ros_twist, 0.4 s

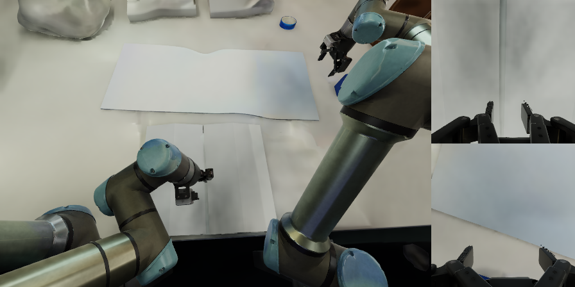R 746 -513 135, 6 2 -100, 97 25 7, 88. L 289 51 82, 14 -22 -97, 0 98 -22, 41. Camera 81 24 743, 46 -5 -89, -6 -100 3

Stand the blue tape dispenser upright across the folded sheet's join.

right_twist: {linear: {x: -0.051, y: -0.388, z: -0.005}, angular: {x: -0.01, y: 0.11, z: -0.72}}
right_gripper: {position: 0.088}
left_twist: {linear: {x: 0.000, y: 0.000, z: 0.000}, angular: {x: 0.00, y: 0.00, z: 0.00}}
left_gripper: {position: 0.040}
